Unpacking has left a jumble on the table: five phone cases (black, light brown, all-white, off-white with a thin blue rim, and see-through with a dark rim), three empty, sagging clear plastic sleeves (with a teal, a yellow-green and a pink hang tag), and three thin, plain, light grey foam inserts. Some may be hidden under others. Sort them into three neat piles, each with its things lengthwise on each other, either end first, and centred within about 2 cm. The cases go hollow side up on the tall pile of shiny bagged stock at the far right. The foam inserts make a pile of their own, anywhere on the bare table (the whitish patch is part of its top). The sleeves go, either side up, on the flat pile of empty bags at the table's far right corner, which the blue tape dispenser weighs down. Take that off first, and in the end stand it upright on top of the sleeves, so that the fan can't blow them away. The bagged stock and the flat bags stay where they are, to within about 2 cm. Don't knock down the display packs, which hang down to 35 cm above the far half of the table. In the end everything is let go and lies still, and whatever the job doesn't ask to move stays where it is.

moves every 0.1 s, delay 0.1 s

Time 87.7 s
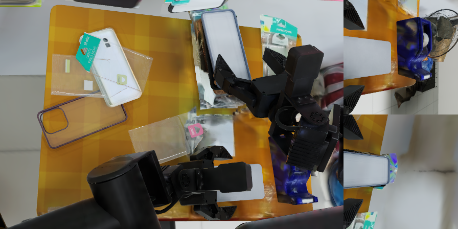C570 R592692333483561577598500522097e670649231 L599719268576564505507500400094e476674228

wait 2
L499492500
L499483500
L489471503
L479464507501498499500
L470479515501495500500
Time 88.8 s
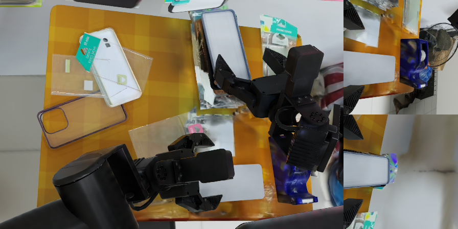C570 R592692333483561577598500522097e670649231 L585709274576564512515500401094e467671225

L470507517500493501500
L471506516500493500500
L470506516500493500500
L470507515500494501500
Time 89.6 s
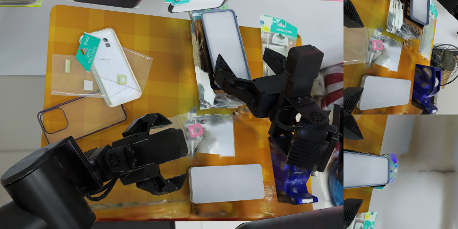C570 R592692333483561577598500522097e670649231 L567712285573565523529501404099e457666217

L487503507500497500500
L490502506
L491502505500498500500
L493502504
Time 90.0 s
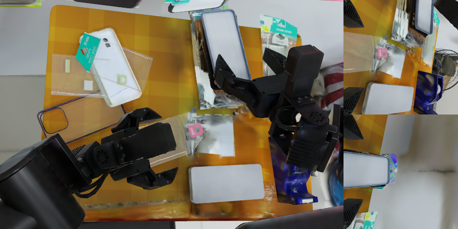C570 R592692333483561577598500522097e670649231 L563713287572564526533501405099e455665215

L494501504
L493501504500498500500
L493501504
L495501503
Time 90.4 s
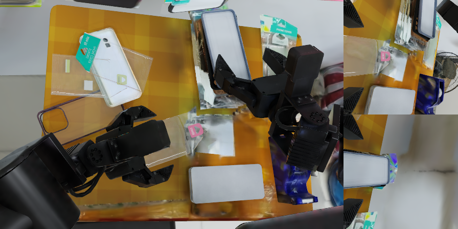C570 R592692333483561577598500522097e670649231 L561713288572565527535501406099e454664214

L497500503
hold
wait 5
L506510501
L511521503500500499500
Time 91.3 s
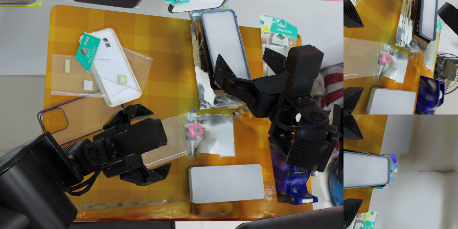C570 R592692333483561577598500522097e670649231 L560714289571564527535501406099e454664214

L511524501
L505521501
L502513500
L501508500
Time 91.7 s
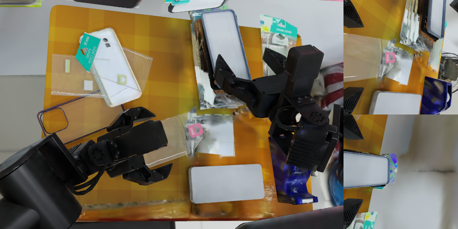C570 R592692333483561577598500522097e670649231 L562722290572564527535500406099e457666214

L501503500500500500474
L501501500500500500474
L502500500500500499478
L502499500500500499490
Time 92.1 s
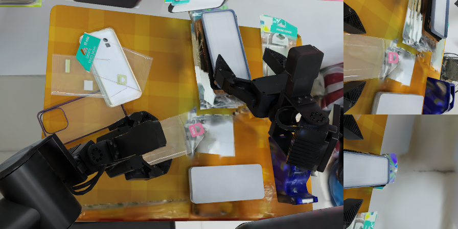C570 R592692333483561577598500522097e670649231 L562723290572564527535500406079e457666214

L501491499
L500481499
L500469501
L500464502
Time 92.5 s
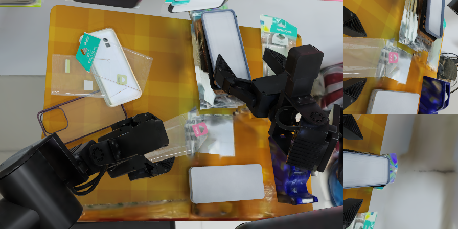C570 R592692333483561577598500522097e670649231 L563719289572564527535499406073e457666214

L501475503
L501490503
hold
hold
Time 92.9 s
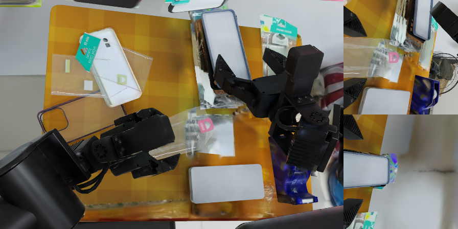C570 R592692333483561577598500522097e671648231 L563711290572563527535500406073e456665216

R497500494499495499500 L499496501500503500500
R493499489498491499500 L498492501500505500500
R491497484498486498500 L496488505501507501500
R488496480498483497500 L496485505501508500500
R488496477498482497500 L496483507501508500500
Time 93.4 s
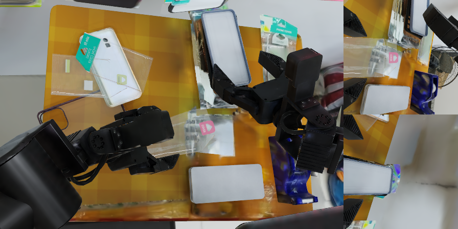C570 R588692328472564572593499537097e674643232 L562708290574564521527499404073e454664219

R487496478498482497500 L496483507501508500500
R489496479499482497500 L495483508501509501500
R488495479499482497500 L495484508501509501500
R488496478498482497500 L496484507501508500500
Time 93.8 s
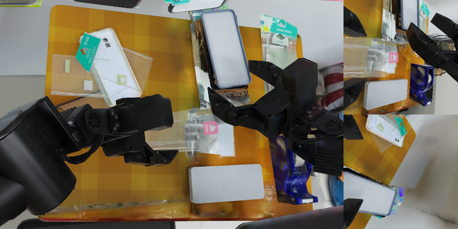C570 R582691318457567560580498560097e679634234 L561702291576564511515499401073e452661227

R487495479498482497500 L496484506501509500500
R487496479499482497500 L496484506501509500500
R487495479499482498500 L496485507501509500500
R487496477498482498505 L496489505501509500500
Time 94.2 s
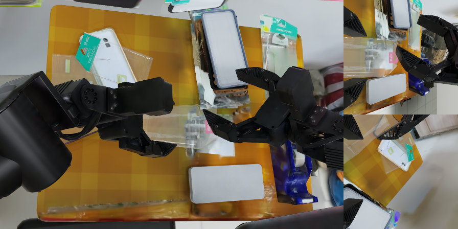C570 R577689309445570545562497579097e681628236 L560696293577564501502499400073e450658233

R487496478498482497505 L496493505501508500500
R491497488499489498500 L498497503501505500500
R491495491500491500500 L499501503501504501500
R491497487499489499500 L499503501500506501500
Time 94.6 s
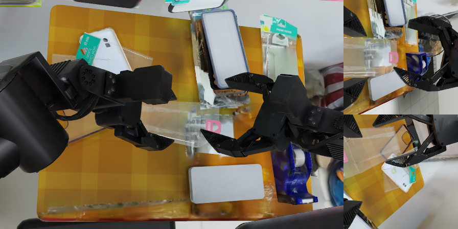C570 R572688302440573532544498590102e681628239 L559693294577563494493500400073e450656238

R491498485499488499500 L499503502500506500500
R493497493500493500500 L499502503
R495498494499495500500 L499503502500502500500
R495499492499494499500 L500504500500503500500
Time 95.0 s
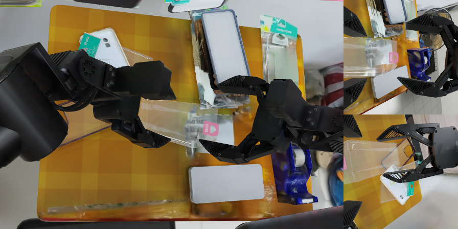C570 R570687298437574523532499595102e680628241 L558694295576564490487500401073e450655240

R495499493499494499500 L500505500
R495498493499495500500 L500504500500502500500
R495498495500496500500 L500504500500503500500
R496499494500496500500 L500504501
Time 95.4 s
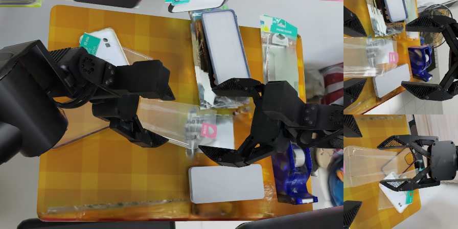C570 R568687295436575517525499597102e679629243 L558696295576564487484500401073e450655241

R495499493499495500500 L500504501501502500500
R496499495499496499500 L501503500
R498499499
hold
